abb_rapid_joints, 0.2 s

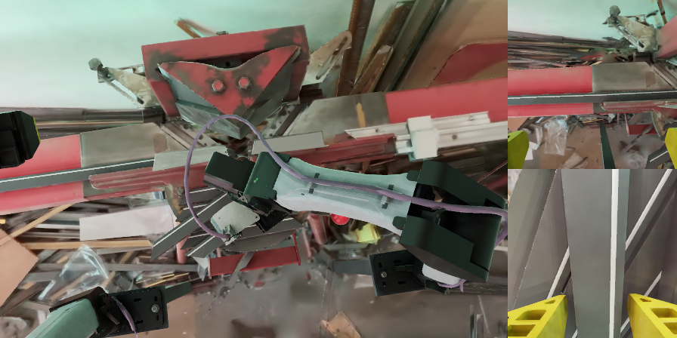R joints 61 110 71 -48 -4 -58, 163 -2 32, -4 6 -100, 88 47 0, 41. L joints 12 76 98 -83 6 12, 272 353 326, 48 0 -87, -1 -100 -1, 94. Camera 58 24 824, 23 -3 -97, -14 -99 0
T_ROB_R: MoveAbsJ [60.6,110.3,71.0,-48.4,-3.7,-57.7], vmax, fine, tool0;
T_ROB_R: g_MoveTo 40.9;
T_ROB_L: MoveAbsJ [12.2,76.2,97.8,-83.3,5.9,11.5], vmax, fine, tool0;
T_ROB_L: g_MoveTo 94.4;

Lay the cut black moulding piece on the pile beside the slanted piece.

T_ROB_R: MoveAbsJ [60.6,110.4,71.5,-49.0,-4.1,-57.3], vmax, fine, tool0;
T_ROB_R: g_MoveTo 42.4;
